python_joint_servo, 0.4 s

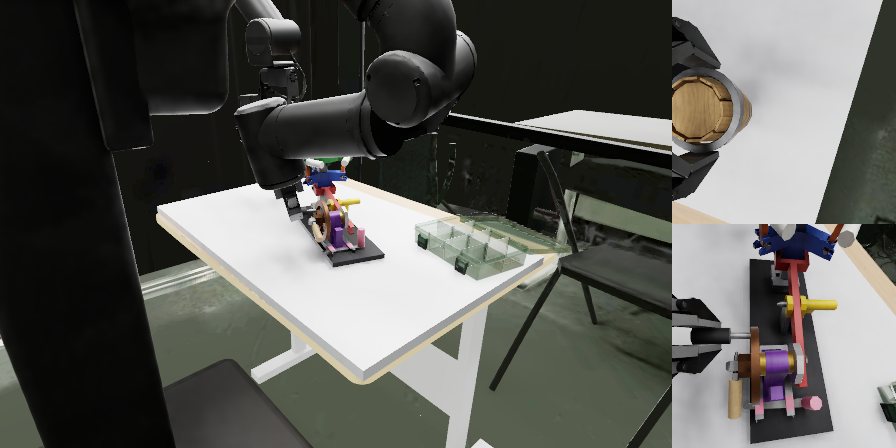R joints 153 -141 -72 -123 -92 -40 -64, 170 -18 85, 37 26 -89, -32 -87 -39, 17. L joints 78 139 36 -112 -105 -44 0, 324 258 111, 0 0 -100, 96 27 0, 81. Camera -279 -695 402, 59 71 -40, 77 -64 0
right.servo_j([2.668, -2.462, -1.265, -2.139, -1.602, -0.692, -1.120])
right.gripper.move(0.017)
left.servo_j([1.356, 2.427, 0.634, -1.952, -1.833, -0.774, -0.004])
left.gripper.move(0.081)

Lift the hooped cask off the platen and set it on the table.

right.gripper.move(0.000)
left.servo_j([1.413, 2.446, 0.642, -1.897, -1.830, -0.750, -0.017])
left.gripper.move(0.041)
